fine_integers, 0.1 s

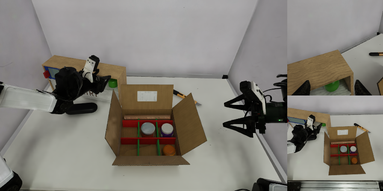R 190 -279 274, 30 85 -42, -94 33 0, 85. L 452 165 223, 86 -51 -10, -52 -84 -14, 64. Camera -183 -18 678, 74 0 -67, 2 -100 2
18996,-27875,27385,-12104,17074,7672,8532,45174,16502,22255,20338,-7178,19086,6430

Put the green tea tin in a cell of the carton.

18994,-27862,27406,-12115,17051,7664,8602,44444,18820,21053,20435,-6033,19227,6526
